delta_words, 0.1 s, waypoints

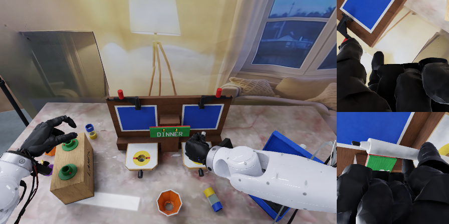R 120 577 406, 33 73 59, 87 0 -49, 9, tips -8 -138 176, -7 -160 176, -18 -134 104, -4 -136 98, 14 -135 95. L -302 451 379, 92 -2 38, -38 0 92, 24, tips 11 137 194, 11 171 182, 1 131 108, 14 131 99, 30 132 94. Camera 723, 0 70 71, 100 0 0

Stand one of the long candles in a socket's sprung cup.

R left 1 down 11 near 2 tipaway 0 close 9t499500500i500499501 L right 0 tipaway 0 open 1t500500500i501498499
